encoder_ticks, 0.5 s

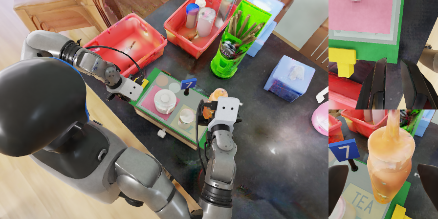R joints 20 -65 -43 -35 75 44 9, 269 -236 237, 85 33 -42, 34 -94 -3, 78. L joints -90 54 -80 -32 -67 64 -13, 205 33 141, 6 -31 -95, -99 8 -9, 15. Camera -4 -202 809, 31 15 -94, 43 -90 -1
2273,1309,1562,1648,2901,2547,2154,78,1024,2664,1135,1680,1287,2777,1901,15

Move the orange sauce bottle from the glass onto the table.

2208,1286,1659,1683,2884,2522,2123,78,1024,2664,1135,1680,1287,2777,1901,14
